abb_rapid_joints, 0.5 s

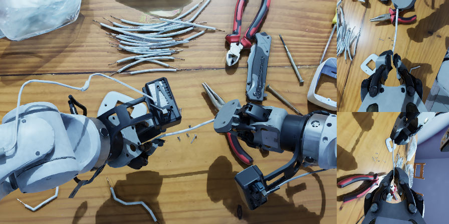R joints -8 -28 -34 -107 -101 10 -12, 350 -91 93, 31 84 -44, 49 25 83, 2. L joints 27 -47 -1 -109 29 -5 -38, 327 17 75, 11 -59 -80, -95 -31 9, 2. Camera 216 2 902, 19 -1 -98, -7 -100 0
T_ROB_R: MoveAbsJ [-7.5,-27.9,-33.7,-107.1,-100.8,9.7,-12.5], vmax, fine, tool0;
T_ROB_R: g_MoveTo 2.3;
T_ROB_L: MoveAbsJ [27.2,-46.6,-0.6,-108.5,28.9,-5.3,-38.3], vmax, fine, tool0;
T_ROB_L: g_MoveTo 2.4;

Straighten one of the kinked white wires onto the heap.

T_ROB_R: MoveAbsJ [-8.5,-29.0,-33.0,-104.3,-99.0,11.2,-15.7], vmax, fine, tool0;
T_ROB_R: g_MoveTo 0.0;
T_ROB_L: MoveAbsJ [27.4,-45.4,-0.2,-107.9,30.2,-8.5,-35.9], vmax, fine, tool0;
T_ROB_L: g_MoveTo 0.0;
